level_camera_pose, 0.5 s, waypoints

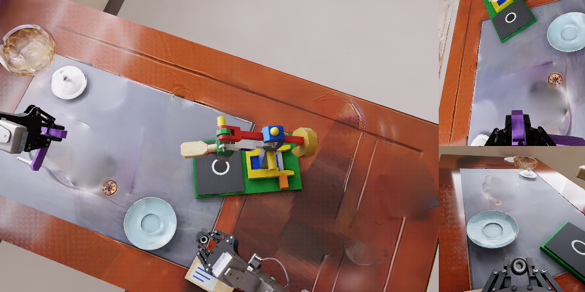R -35 1027 129, -69 38 62, 62 -13 77, 22. L -329 924 329, 68 73 10, -26 37 -89, 16. Camera 1093, 0 95 31, 100 0 0
R491757282431538562562487577022 L418731332568573510474537411016

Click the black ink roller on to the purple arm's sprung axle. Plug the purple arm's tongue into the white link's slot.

R493758283435535567568489572007 L449717317588548506484541410000
